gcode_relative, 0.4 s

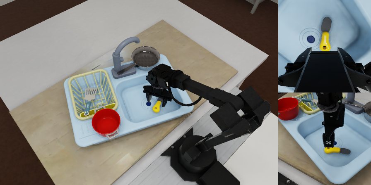R 212 -21 84, -2 0 -100, -88 -47 2, 47. Camera -57 286 736, 43 -36 -83, -64 -77 0

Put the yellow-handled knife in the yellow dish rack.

G91 G1 X0.2 Y0.1 Z-11.4 A0.0 B-0.5 C-1.4 S47.8
